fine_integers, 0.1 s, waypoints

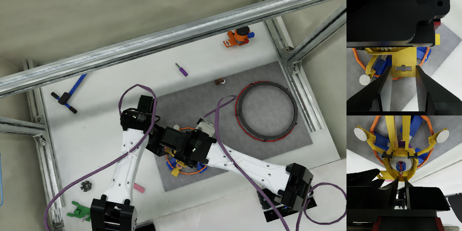R 229 31 110, 1 1 -100, -74 -68 -1, 17. L 285 72 104, -23 -23 -95, -67 74 -1, 37. Camera 233 70 956, 18 -5 -98, -28 -96 0
22885,3084,11045,-28632,12552,-33,1741,28468,7238,10380,10083,-26467,1881,3694

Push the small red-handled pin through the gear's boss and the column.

22150,4133,10245,-28722,12916,44,1699,28276,7295,10380,10117,-26296,1757,0
